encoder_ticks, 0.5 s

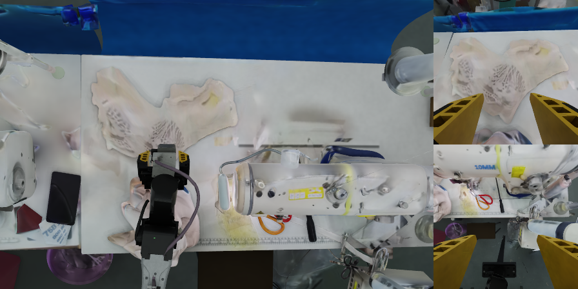R joints -14 76 97 -83 -6 -12, 274 -278 304, 48 0 -88, 0 -100 0, 94. L joints -6 131 106 -21 -4 -5, 608 176 97, 71 0 -71, 0 -100 0, 71. Camera 677 148 1107, -4 -11 -99, 1 -99 11
1891,2915,3153,1105,1978,1914,94,1980,3541,3259,1813,2004,1996,71

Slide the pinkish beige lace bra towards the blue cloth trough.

1891,2915,3153,1105,1978,1914,94,1974,3541,3264,1811,2001,1993,70
